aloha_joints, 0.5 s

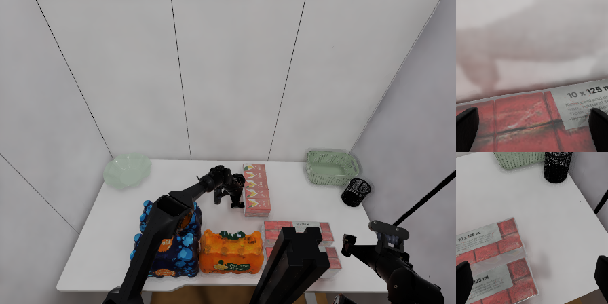R joints -33 25 -41 12 65 -14, 141 -346 273, 69 -20 -70, -31 -95 -3, 99. L joints -32 136 -109 -23 43 -104, 445 -37 41, 18 -44 -88, 98 -1 21, 90. Camera -115 51 891, 70 -2 -72, 0 -100 3
[-0.550, 2.380, -1.903, -0.396, 0.757, -1.820, 0.90, -0.573, 0.439, -0.711, 0.211, 1.140, -0.248, 0.99]

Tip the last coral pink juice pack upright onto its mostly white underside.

[-0.619, 2.452, -2.061, -0.362, 0.821, -2.056, 0.90, -0.573, 0.439, -0.711, 0.211, 1.140, -0.248, 1.00]
